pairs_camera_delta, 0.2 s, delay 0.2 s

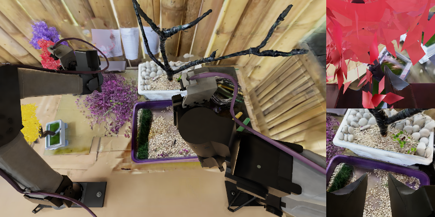R 49 -19 400, -25 -69 67, 96 -25 10, 31. L -407 -129 590, -90 -24 35, 41 -74 53, 15. Camera 547, -1 -42 -91

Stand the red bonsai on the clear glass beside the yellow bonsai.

R: position x=+0 y=+0 z=+0 rotation rx=+0.0 ry=-0.1 rz=+0.0 grip=+1 | L: position x=+50 y=+5 z=-97 rotation rx=+2.9 ry=+5.5 rz=+10.7 grip=-15
